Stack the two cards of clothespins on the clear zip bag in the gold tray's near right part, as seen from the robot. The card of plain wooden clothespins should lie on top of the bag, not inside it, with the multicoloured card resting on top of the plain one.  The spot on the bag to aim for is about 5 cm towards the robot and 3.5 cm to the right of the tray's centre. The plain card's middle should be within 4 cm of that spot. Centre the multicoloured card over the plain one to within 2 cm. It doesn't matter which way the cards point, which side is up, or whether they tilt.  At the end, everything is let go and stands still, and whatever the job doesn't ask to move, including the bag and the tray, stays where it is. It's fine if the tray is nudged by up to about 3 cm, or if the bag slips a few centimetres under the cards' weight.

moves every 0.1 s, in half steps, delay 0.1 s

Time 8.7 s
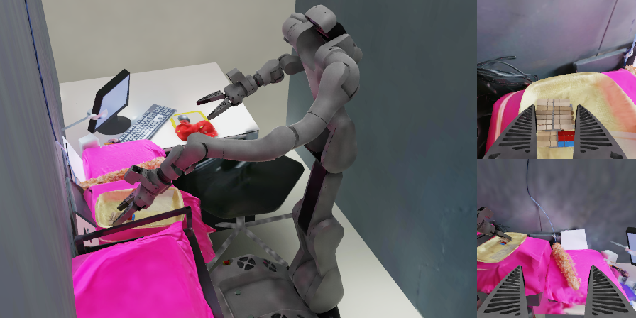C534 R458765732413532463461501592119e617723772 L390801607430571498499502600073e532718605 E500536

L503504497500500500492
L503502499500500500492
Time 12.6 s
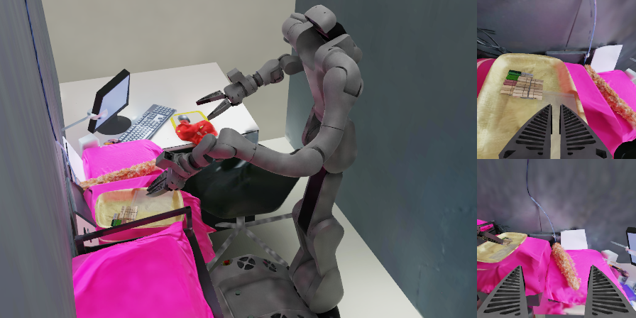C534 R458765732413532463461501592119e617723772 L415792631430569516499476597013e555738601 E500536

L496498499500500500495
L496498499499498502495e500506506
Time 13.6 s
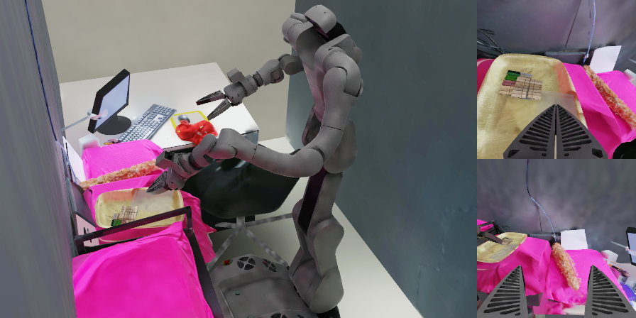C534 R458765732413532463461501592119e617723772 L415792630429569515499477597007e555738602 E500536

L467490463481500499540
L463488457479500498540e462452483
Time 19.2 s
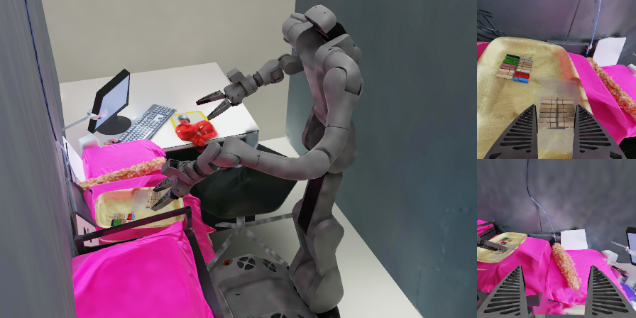C534 R458765732413532463461501592119e617723772 L419801632430570516497475597073e560736598 E500536

hold
hold
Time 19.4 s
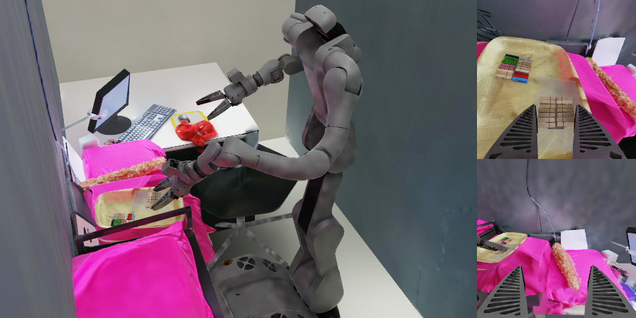C534 R458765732413532463461501592119e617723772 L419801633430569516498475597073e560736598 E500536

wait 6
L500486496
L501470492
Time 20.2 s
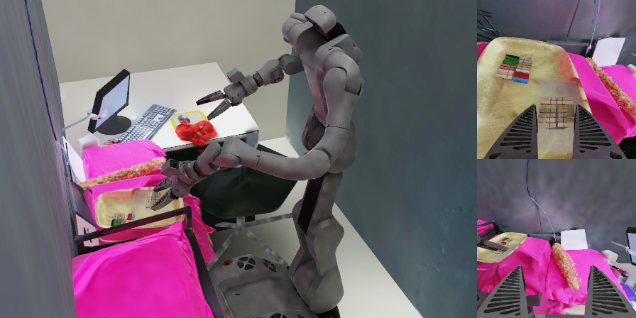C534 R458765732413532463461501592119e617723772 L419801632430569516498475597073e560736598 E500536

L495454481494500500500
L486448471490500498500
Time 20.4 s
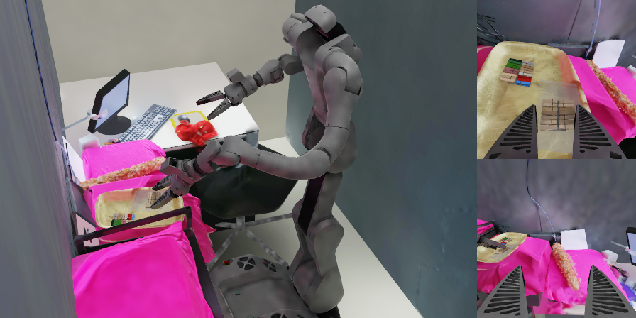C534 R458765732413532463461501592119e617723772 L419798630430570515497476597073e559735597 E500536

L457460451483500500505
L433478435477502499505e435438489
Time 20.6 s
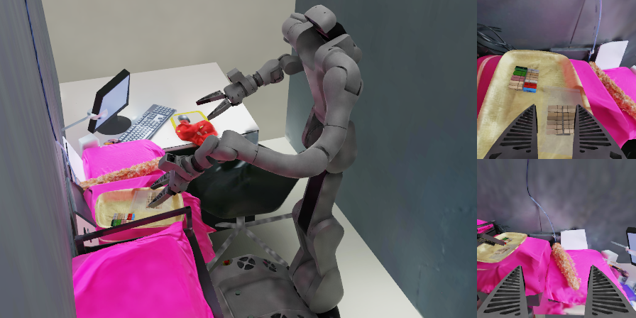C534 R458765732413532463461501592119e617723772 L417794626430571511497481598073e556732596 E500536

L422488426474502500508e427432495
L414480414473498502506
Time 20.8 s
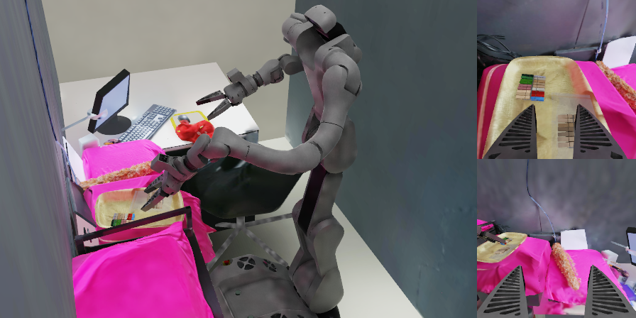C534 R458765732413532463461501592119e617723772 L411794620431572506498490599077e550727596 E500536

L429482435481498503505
L445482461490500503500
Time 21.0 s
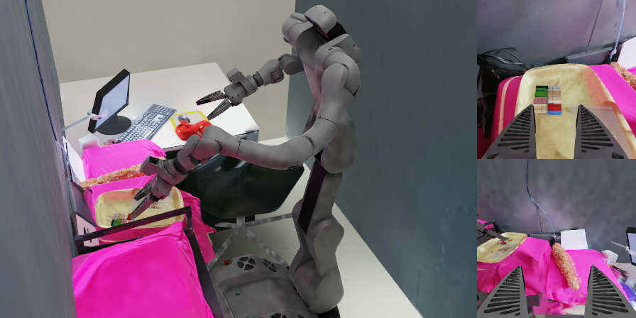C534 R458765732413532463461501592119e617723772 L403794611431572499497499600081e543721596 E500536

L471490482
L486490497
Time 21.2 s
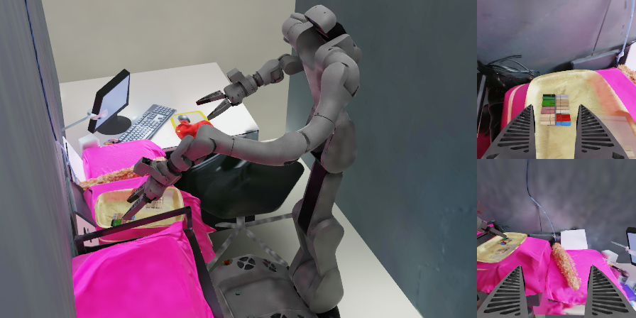C534 R458765732413532463461501592119e617723772 L398792607431572497497502600082e539717597 E500536

L496498505
L500502504
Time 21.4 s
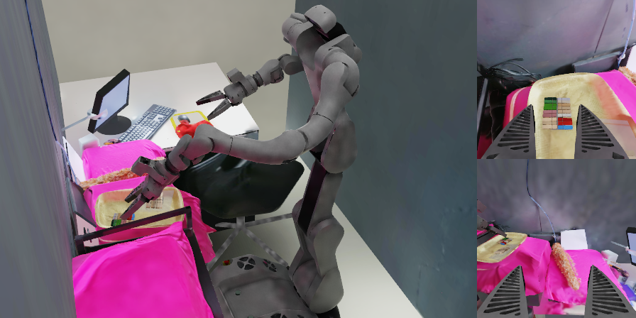C534 R458765732413532463461501592119e617723772 L398792607430572497497502600082e539717597 E500536

L500500504
L500500504
L500500504
L500502504
L500502504
L500500504
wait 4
L491520505500500500496
L482540508
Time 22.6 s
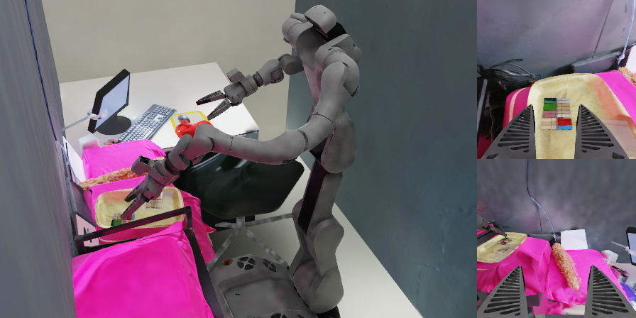C534 R458765732413532463461501592119e617723772 L397792607430572497497502600082e538717598 E500536

L480550507500500500494
L481546505
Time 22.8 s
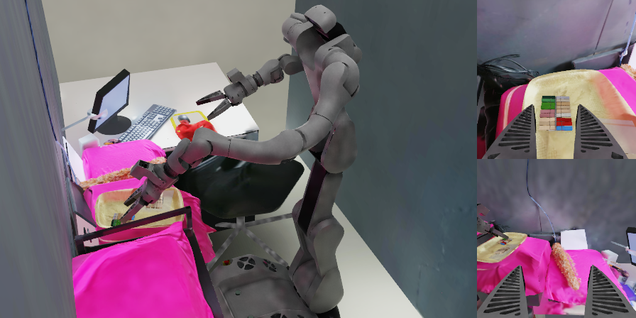C534 R458765732413532463461501592119e617723772 L396798608431572497497502600078e537717599 E500536

L488534502
L493522502
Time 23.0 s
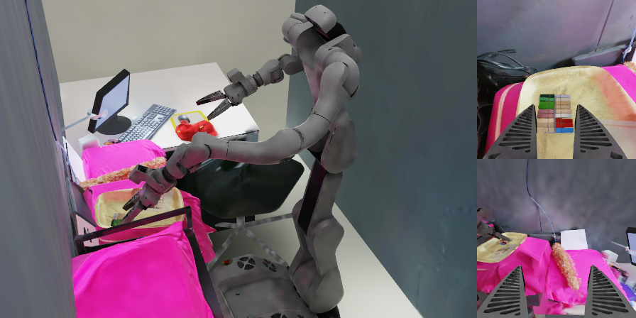C534 R458765732413532463461501592119e617723772 L394802608431572497497502600075e535718601 E500536

L498512499
L501510498
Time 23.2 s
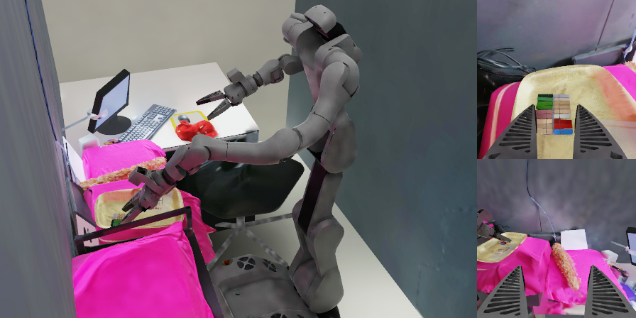C534 R458765732413532463461501592119e617723772 L394803609430572497497502600075e534718602 E500536

L501508498500500500495
L503506499500500500495
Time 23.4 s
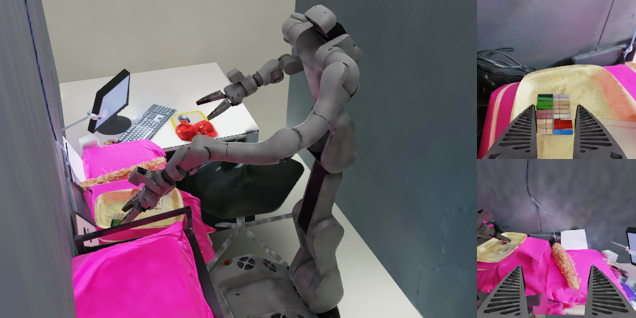C534 R458765732413532463461501592119e617723772 L393804609430571497497502600073e534718602 E500536

L503506499498500499492
L502506501500500500492
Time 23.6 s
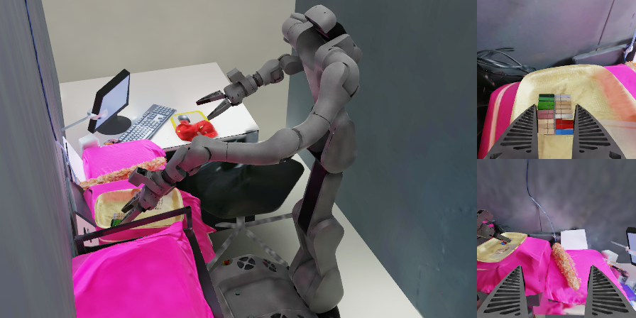C534 R458765732413532463461501592119e617723772 L393804608430571497497502600069e534718602 E500536

L502504501501500498492
L504506501501502498492
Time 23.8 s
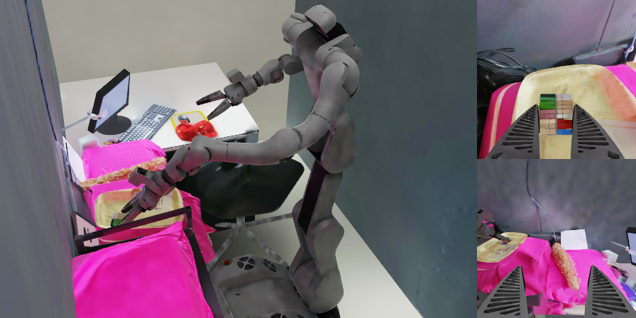C534 R458765732413532463461501592119e617723772 L393804608430571496497502600064e534718602 E500536

L504506501501502498495
L504504501500500500495
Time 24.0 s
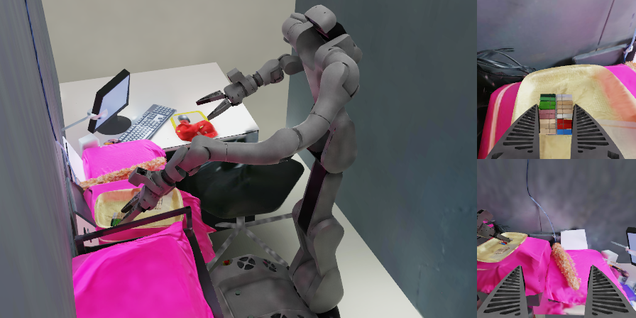C534 R458765732413532463461501592119e617723772 L393804609430571497498502600063e534718602 E500536

L504492500500500500506
L504480500
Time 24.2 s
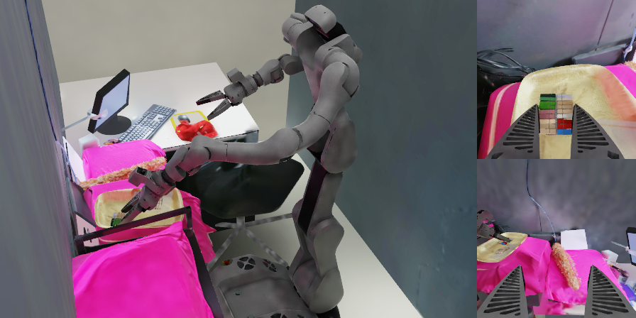C534 R458765732413532463461501592119e617723772 L393803609430571497498502600063e534718602 E500536

L501456498
L499438497
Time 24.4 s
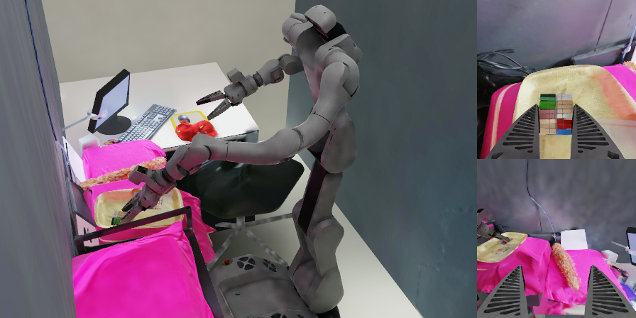C534 R458765732413532463461501592119e617723772 L394801609430572497498502600063e535717601 E500536

L499456497
L501484498
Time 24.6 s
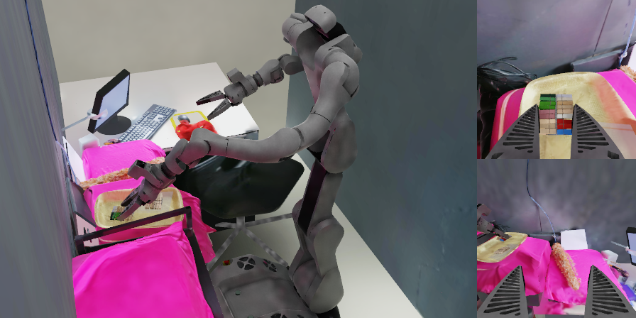C534 R458765732413532463461501592119e617723772 L394796609430571497498502600063e535716600 E500536

hold
hold
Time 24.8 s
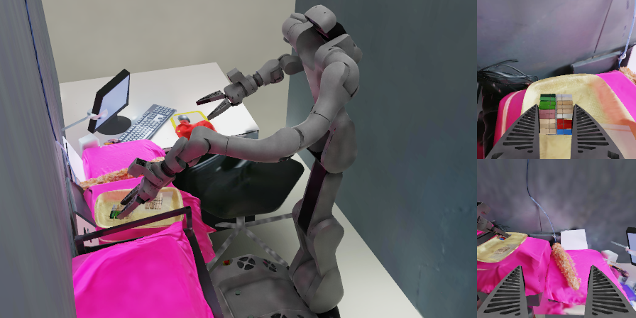C534 R458765732413532463461501592119e617723772 L394795609430571497498503600063e535716600 E500536

hold
L519496516507498498500
L536494534513500499500
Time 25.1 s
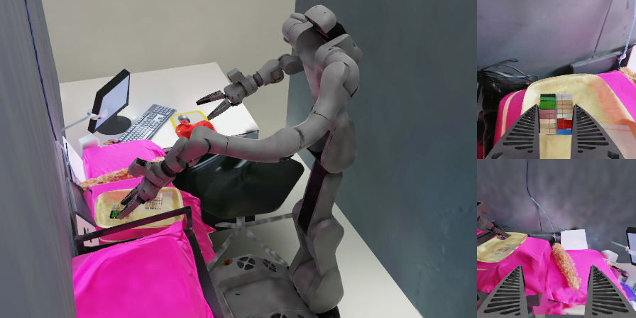C534 R458765732413532463461501592119e617723772 L394794609430571497498501600063e536716599 E500536

L566500561520502499500
L587500573526500500500
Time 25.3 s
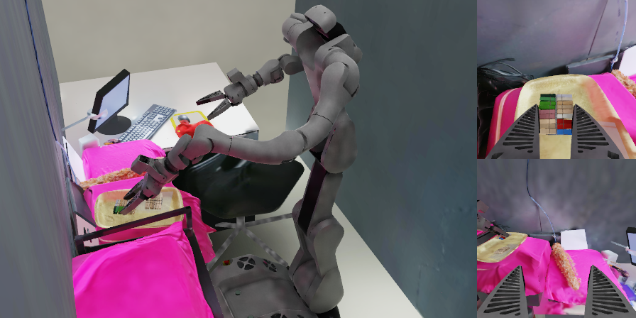C534 R458765732413532463461501592119e617723772 L398791614429571502498495600063e540719598 E500536

L599510582529500498500
L602518585527502496500
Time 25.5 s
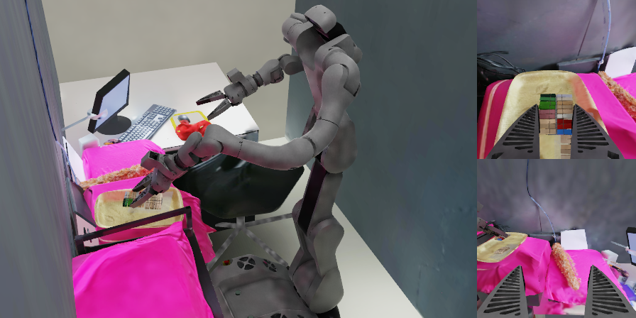C534 R458765732413532463461501592119e617723772 L406789621429570509497485599063e548725596 E500536

L574536562517502496500
L544550535505502498500
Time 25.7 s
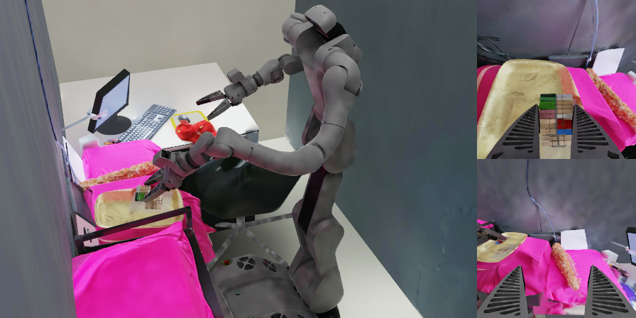C534 R458765732413532463461501592119e617723772 L416791630430569516498476597063e556732596 E500536

L518542514
L506530502
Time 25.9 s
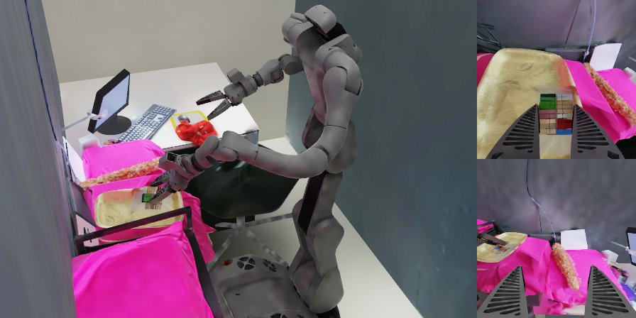C534 R458765732413532463461501592119e617723772 L418794632430569516498475597063e558733596 E500536

L501520498
L501514496
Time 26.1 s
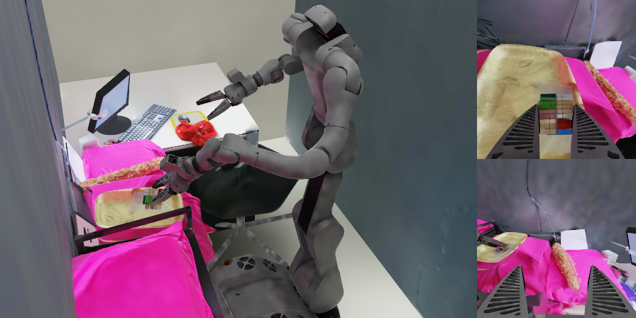C534 R458765732413532463461501592119e617723772 L418797632430569517499475597063e559734597 E500536

L501510498500498500514
L499506497500498500510
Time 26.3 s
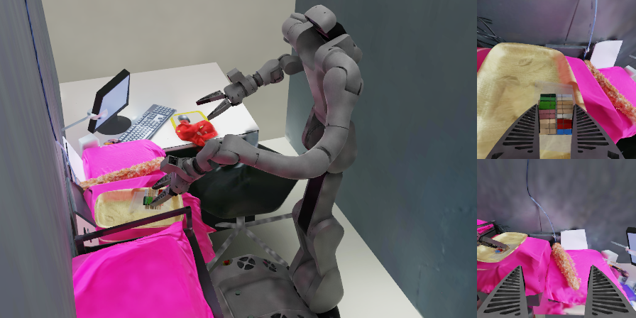C534 R458765732413532463461501592119e617723772 L418797632430569517498475597065e559734597 E500536

L499504497498500499506e498492495
Le498492495
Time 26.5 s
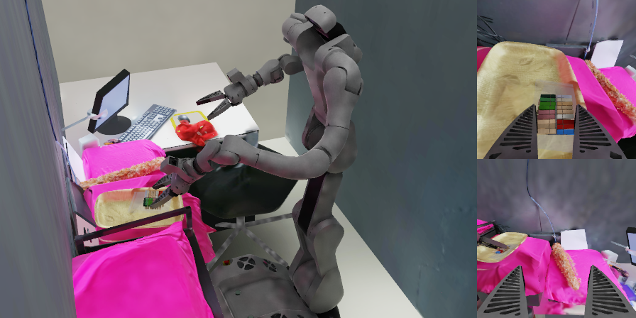C534 R458765732413532463461501592119e617723772 L419798632430569516498475597073e559734597 E500536

L498498495
L497498497
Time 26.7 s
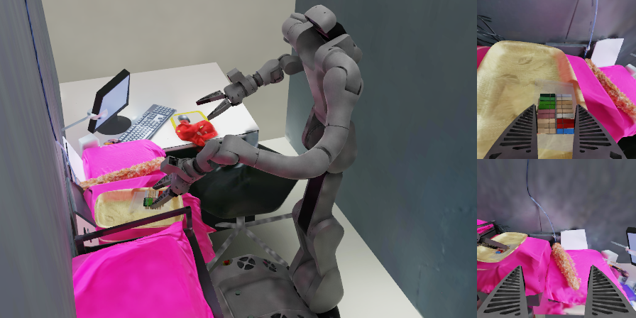C534 R458765732413532463461501592119e617723772 L419798632430570516498476597073e559734596 E500536

L499500497
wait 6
L500486496
L501472492
